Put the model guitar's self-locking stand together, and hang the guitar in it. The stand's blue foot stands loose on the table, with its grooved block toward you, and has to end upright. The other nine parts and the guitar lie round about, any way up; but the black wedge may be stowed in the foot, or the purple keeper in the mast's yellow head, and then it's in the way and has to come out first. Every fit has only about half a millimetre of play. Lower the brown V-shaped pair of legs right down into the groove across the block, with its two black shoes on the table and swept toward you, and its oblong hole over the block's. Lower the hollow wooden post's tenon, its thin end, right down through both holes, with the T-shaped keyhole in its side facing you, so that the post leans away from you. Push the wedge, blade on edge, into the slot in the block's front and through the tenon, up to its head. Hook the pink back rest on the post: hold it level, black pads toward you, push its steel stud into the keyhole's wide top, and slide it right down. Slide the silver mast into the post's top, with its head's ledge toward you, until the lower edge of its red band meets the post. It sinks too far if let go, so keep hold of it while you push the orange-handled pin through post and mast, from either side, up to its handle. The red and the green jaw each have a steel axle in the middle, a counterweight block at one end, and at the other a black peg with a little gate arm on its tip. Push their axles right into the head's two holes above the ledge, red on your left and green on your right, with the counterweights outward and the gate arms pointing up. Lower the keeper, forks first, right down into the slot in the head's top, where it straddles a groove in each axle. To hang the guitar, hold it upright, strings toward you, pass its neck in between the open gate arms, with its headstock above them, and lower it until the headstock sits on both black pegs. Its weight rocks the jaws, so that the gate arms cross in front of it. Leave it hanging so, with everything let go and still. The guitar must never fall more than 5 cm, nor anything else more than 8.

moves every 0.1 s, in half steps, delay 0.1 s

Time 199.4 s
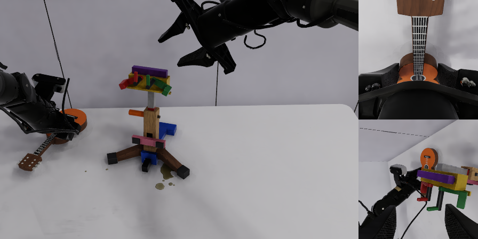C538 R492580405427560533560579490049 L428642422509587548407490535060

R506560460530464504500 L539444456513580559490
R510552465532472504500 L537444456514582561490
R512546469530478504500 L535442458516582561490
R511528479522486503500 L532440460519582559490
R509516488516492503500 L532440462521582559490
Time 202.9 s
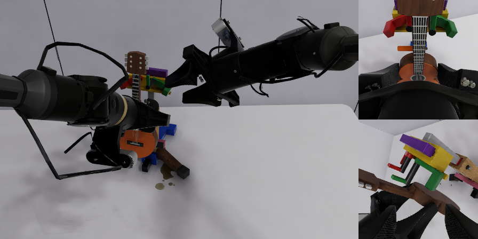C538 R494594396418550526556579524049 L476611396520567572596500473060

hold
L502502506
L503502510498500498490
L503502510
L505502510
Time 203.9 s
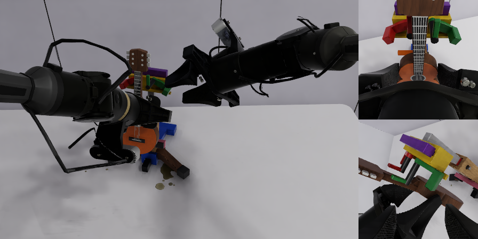C538 R494594396418550526556579524049 L476611400520567572597500474060

L512504509
L509504511
L507504514
L505504516
L503504516
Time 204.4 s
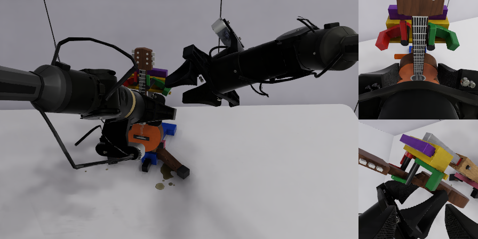C538 R494594396418550526556579524049 L478612402520567572596500473060

L503502510
L503502510
L503504514
L503502510
L504502506
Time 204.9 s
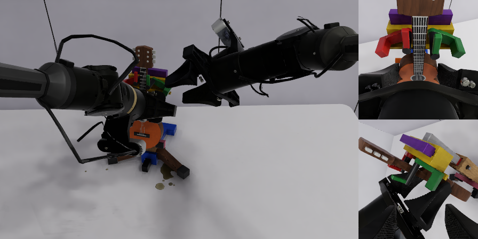C538 R494594396418550526556579524049 L478613405519567572597500474060

L504500502
L504500500
L504500498
L504500498
L504500500
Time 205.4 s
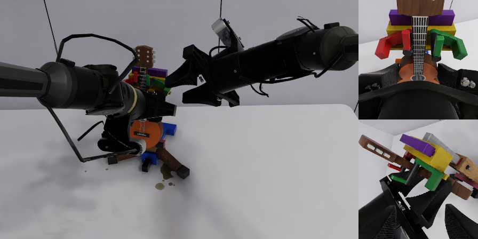C538 R494594396418550526556579524049 L478613406519567571597500474060

L504500500
L504498500
L504498500
hold
hold
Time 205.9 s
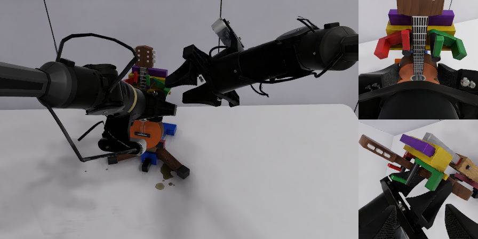C538 R494594396418550526556579524049 L479613406520567571596499474060

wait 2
L500506498
L502512496
L502514496
L500518494
L498524492
L499524490
L499524490
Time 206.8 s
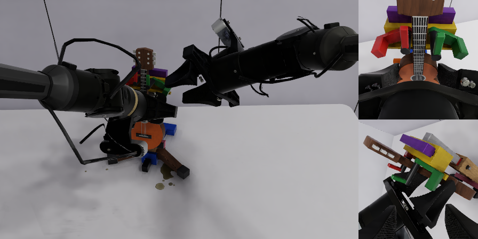C538 R494594396418550526556579524049 L479615406520567572597498474060

L499522490
L499520490
L501522490
L501524490
L499522490
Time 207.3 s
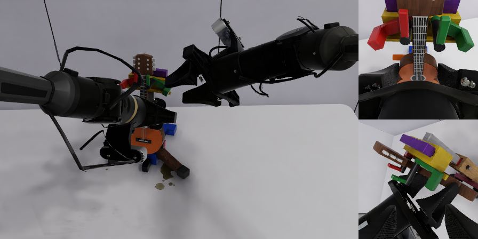C538 R494594396418550526556579524049 L478618405520567572597498474060

L499522490
L501524490
L501522490
L499522490
L499526488
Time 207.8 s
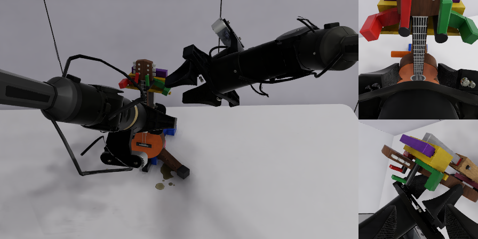C538 R494594396418550526556579524049 L479620405521566572597498474060

L499526488
L497522488
L497516490
L498512492
L498510492
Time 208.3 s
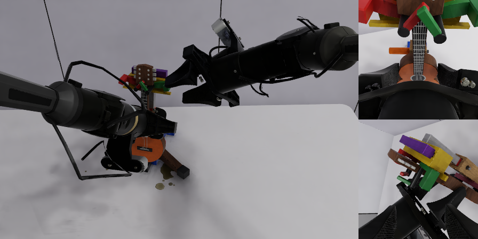C538 R494594396418550526556579524049 L479622404522566572596497474060

L498510492
L498508492
L498506496
L496502498
hold
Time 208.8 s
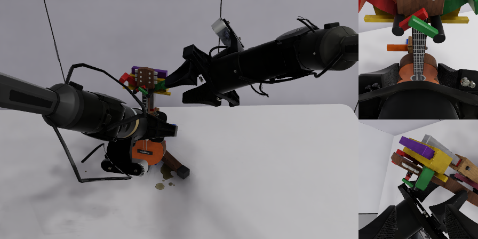C538 R494594396418550526556579524049 L479624403522567571596498473060

hold
hold
L500500500500500500521
L502500498500502500521
L500500498500502500517
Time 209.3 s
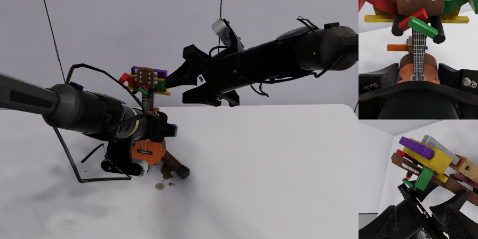C538 R494594396418550526556579524049 L479624403521567571596498473077

L500500498
hold
hold
hold
L497484484
L492468467
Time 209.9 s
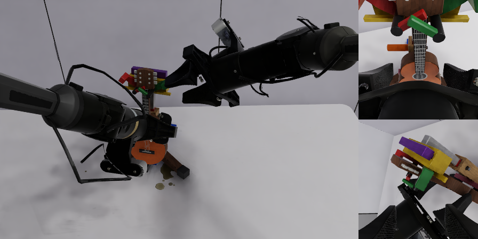C538 R494594396418550526556579524049 L479623403521567571596499472079

L479454457502498502500
L463450454
L419450473507490512500
L382452493513486521500
L355456509516478527500
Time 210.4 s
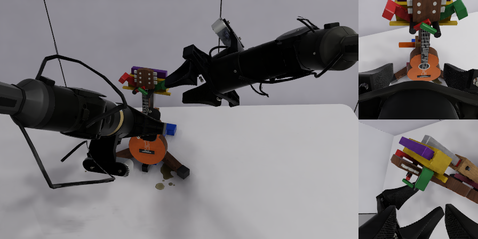C538 R494594396418550526556579524049 L472613395519565573596501473079

L341458517518476531500
L357474546515464521500
L373490575511452511500
L392512594506444498500
L404528602505440490500
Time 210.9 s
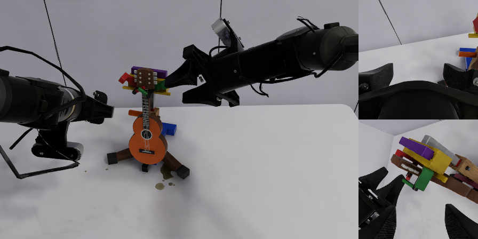C538 R494594396418550526556579524049 L442607405490558581599517501079

L431530576503454490500
L453524547500468492500
L475514521500482496500
L485506511500490498500
L490504505500494498500
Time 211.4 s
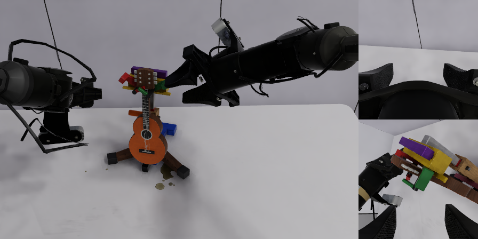C538 R494594396418550526556579524049 L434611414476558578597513520079

L492502506
L492502506
L492504504
L494504504
L496502502
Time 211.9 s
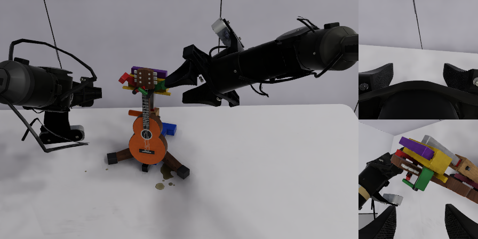C538 R494594396418550526556579524049 L433612415476558578597512521079

hold
hold
hold
hold
hold
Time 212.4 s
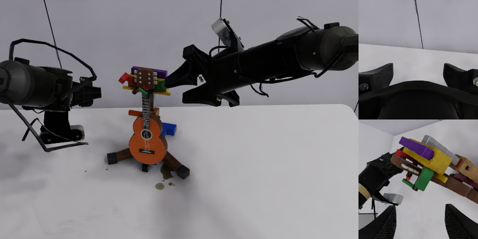C538 R494594396418550526556579524049 L433612415475558578597512522079

hold
hold
hold
hold
hold
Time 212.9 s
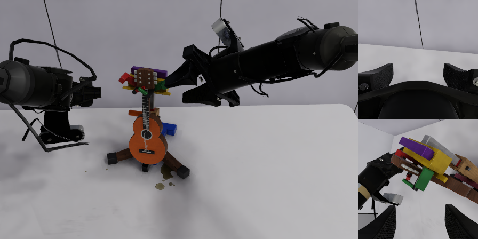C538 R494594396418550526556579524049 L433612415475558578597512522079

hold
hold
hold
hold
hold
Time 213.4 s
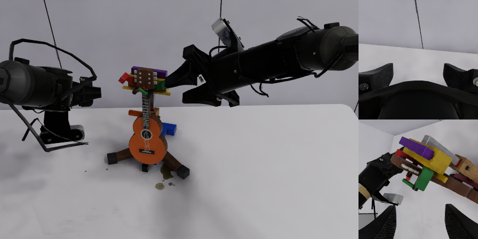C538 R494594396418550526556579524049 L433612415475558578597512522079

done
